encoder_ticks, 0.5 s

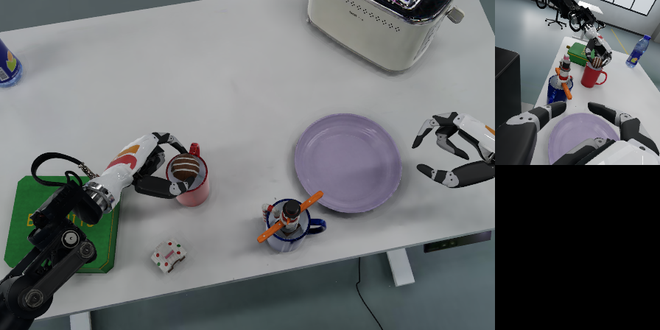R joints 12 -44 80 67 -76 39 36, 403 -292 224, 0 97 -24, 96 7 27, 25, tips -8 108 204, -9 156 208, -16 119 145, -37 124 145, -55 128 144. L joints -46 21 -34 -68 67 -9 10, 490 56 113, -16 -84 -53, 98 -10 -14, 46, tips -16 111 185, -12 184 187, 1 134 131, 21 141 129, 39 150 128. Camera 148 9 948, 37 -7 -93, -18 -98 0
2182,1552,2963,2813,1189,2488,2454,25,-8,108,204,-9,156,208,-16,119,145,-37,124,145,-55,128,144,1521,2283,1656,1274,2816,1947,2164,46,-16,111,185,-12,184,187,1,134,131,21,141,129,39,150,128

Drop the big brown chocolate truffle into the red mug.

2182,1552,2963,2813,1189,2488,2454,29,-8,109,204,-9,156,208,-16,119,145,-37,124,145,-55,128,144,1522,2283,1656,1274,2817,1949,2163,60,-16,109,186,-12,187,188,1,134,131,21,141,129,39,150,128
